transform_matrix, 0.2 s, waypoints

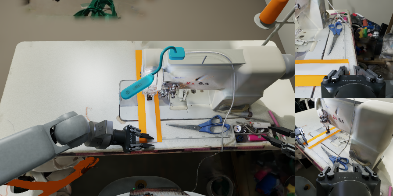R 241 -375 167, 58 53 -62, 67 -74 0, 36. L 261 -34 11, 0 -82 -57, -100 1 0, 24. Camera 99 26 756, 41 -6 -91, -5 -100 5
right matrix: 0.458 0.670 0.584 0.241 0.413 -0.742 0.528 -0.375 0.787 -0.001 -0.617 0.167; gripper: 0.036
left matrix: -0.006 -1.000 -0.004 0.261 -0.571 0.006 -0.821 -0.034 0.821 -0.003 -0.571 0.011; gripper: 0.024

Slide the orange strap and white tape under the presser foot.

right matrix: 0.458 0.669 0.585 0.241 0.413 -0.743 0.527 -0.375 0.787 0.000 -0.617 0.167
left matrix: -0.005 -1.000 -0.004 0.258 -0.572 0.006 -0.820 -0.028 0.820 -0.002 -0.572 0.023
